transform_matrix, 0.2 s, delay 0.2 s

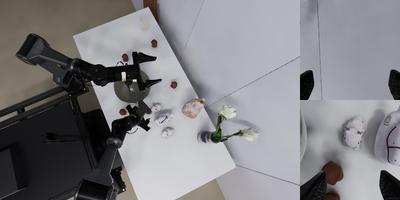R 299 -43 115, 46 13 -88, 30 -95 2, 62. L 408 65 375, 95 -20 -23, 21 98 1, 87. Camera 279 -163 953, 10 21 -97, 91 -41 0
right matrix: 0.834 0.304 0.461 0.299 0.274 -0.953 0.133 -0.043 0.480 0.016 -0.877 0.115; gripper: 0.062
left matrix: -0.219 0.212 0.953 0.408 0.056 0.977 -0.205 0.065 -0.974 0.008 -0.225 0.375; gripper: 0.087

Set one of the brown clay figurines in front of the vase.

right matrix: 0.803 0.379 0.459 0.281 0.323 -0.925 0.199 -0.029 0.501 -0.011 -0.866 0.106; gripper: 0.061
left gripper: 0.088
